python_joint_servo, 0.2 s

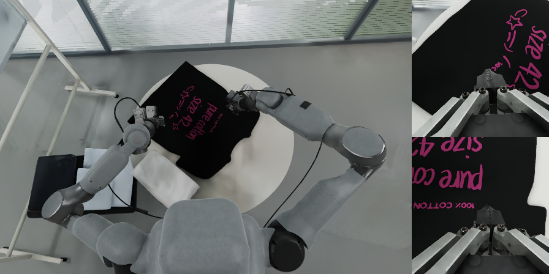R joints -131 -44 81 91 86 -29 -17, 595 -126 67, 36 41 -84, 82 -57 7, 0. L joints 18 -37 17 -114 -118 37 -63, 557 181 70, 59 -16 -79, -5 -99 16, 0. Camera 49 -16 1133, 35 0 -94, -5 -100 -2
right.servo_j([-2.283, -0.768, 1.408, 1.592, 1.497, -0.499, -0.298])
right.gripper.move(0.000)
left.servo_j([0.310, -0.640, 0.297, -1.997, -2.062, 0.640, -1.093])
left.gripper.move(0.000)

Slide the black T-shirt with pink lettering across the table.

right.servo_j([-2.256, -0.882, 1.320, 1.533, 1.501, -0.489, -0.323])
left.servo_j([0.244, -0.699, 0.397, -1.976, -2.131, 0.550, -1.257])
